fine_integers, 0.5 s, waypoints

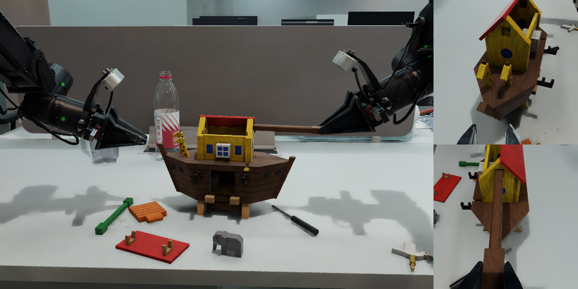R 425 -180 161, 12 85 -51, 99 -14 1, 16. L 446 148 135, 18 -92 -35, -98 -18 -3, 23. Camera -223 -18 306, 96 4 -26, 4 -100 0
42454,-17962,16123,-17154,-15041,-9843,1555,44558,14767,13473,16154,-13802,11485,2257

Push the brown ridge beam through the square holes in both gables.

42467,-17958,16121,-17169,-15017,-9836,0,46328,12170,11701,15196,-14241,10672,2129
